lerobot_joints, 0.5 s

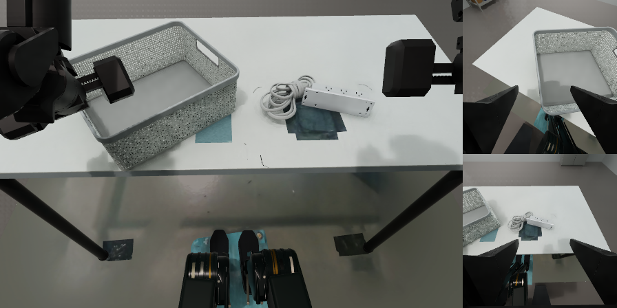R joints 0 78 95 -60 1 1, 356 -249 271, 73 -1 -68, -1 -100 1, 86. L joints -3 88 87 -52 -19 -26, 397 287 187, 59 29 -75, 48 -88 3, 86. Camera 44 26 524, 58 0 -81, -1 -100 0
{"right_j1.pos": 0.4, "right_j2.pos": 77.6, "right_j3.pos": 94.5, "right_j4.pos": -59.9, "right_j5.pos": 0.7, "right_j6.pos": 0.5, "right_grip.pos": 100, "left_j1.pos": -2.7, "left_j2.pos": 87.6, "left_j3.pos": 86.7, "left_j4.pos": -51.6, "left_j5.pos": -18.7, "left_j6.pos": -25.5, "left_grip.pos": 100}

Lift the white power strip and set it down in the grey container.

{"right_j1.pos": 0.4, "right_j2.pos": 77.6, "right_j3.pos": 94.5, "right_j4.pos": -59.9, "right_j5.pos": 0.7, "right_j6.pos": 0.5, "right_grip.pos": 100, "left_j1.pos": -3.4, "left_j2.pos": 90.4, "left_j3.pos": 84.5, "left_j4.pos": -49.5, "left_j5.pos": -23.6, "left_j6.pos": -31.7, "left_grip.pos": 100}
